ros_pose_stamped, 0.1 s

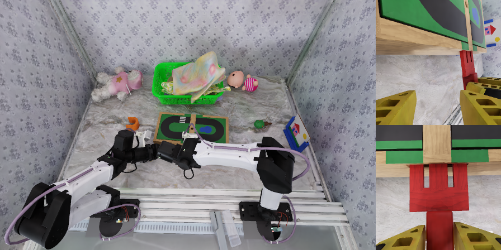R 191 2 90, 49 -4 -87, -7 -100 1, 22. L 211 113 91, 36 -80 -47, -14 -55 82, 40. Camera -171 -8 869, 56 2 -83, 3 -100 -1
right_pose: {position: {x: 0.1913, y: 0.0023, z: 0.0899}, orientation: {x: 0.967, y: -0.035, z: 0.253, w: 0.013}}
right_gripper: {position: 0.0217}
left_pose: {position: {x: 0.2113, y: 0.1131, z: 0.0909}, orientation: {x: 0.858, y: 0.024, z: 0.196, w: 0.474}}
left_gripper: {position: 0.0399}

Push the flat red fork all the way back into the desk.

right_pose: {position: {x: 0.2030, y: 0.0031, z: 0.0869}, orientation: {x: 0.966, y: -0.034, z: 0.256, w: 0.008}}
right_gripper: {position: 0.0000}
left_pose: {position: {x: 0.2111, y: 0.1130, z: 0.0906}, orientation: {x: 0.858, y: 0.024, z: 0.195, w: 0.474}}
left_gripper: {position: 0.0396}
